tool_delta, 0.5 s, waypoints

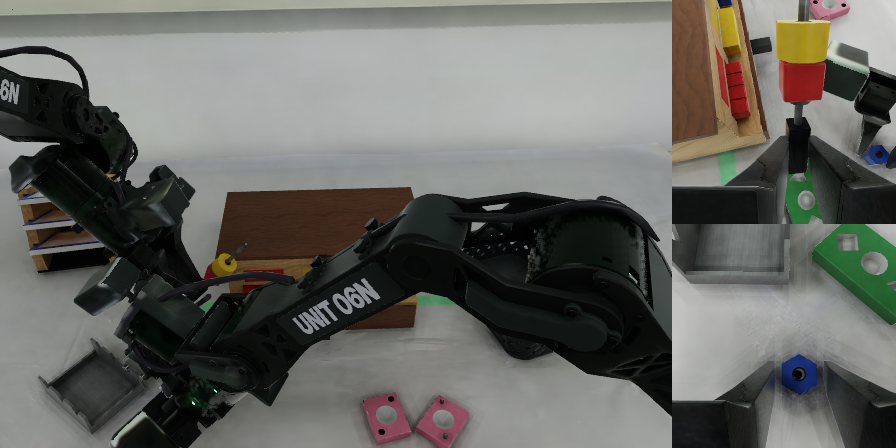R -170 547 351, -44 84 31, 57 -1 82, 31. L -169 444 447, 63 76 -11, -17 0 -98, 12. Camera 561, 0 62 78, 100 0 0

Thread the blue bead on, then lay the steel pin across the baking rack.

R498501501500500500490 L500500500500500500488
